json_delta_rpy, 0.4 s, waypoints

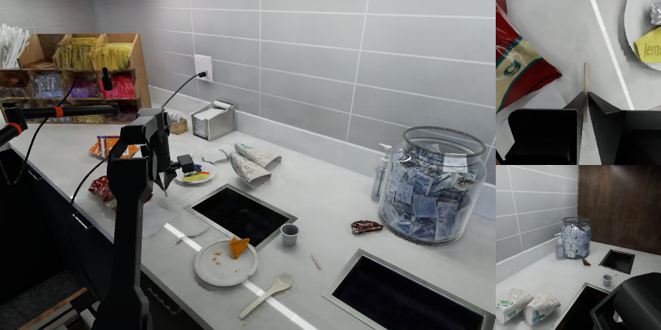R 320 415 49, 7 20 -98, 94 -34 0, 3. Camera -63 -350 567, 61 63 -48, 71 -70 -1

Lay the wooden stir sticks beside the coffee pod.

{"arm": {"position": {"x": -4.2, "y": -89.8, "z": 21.5}, "rotation": {"roll": 0.3, "pitch": -0.1, "yaw": -0.1}, "grip": 0.01}}
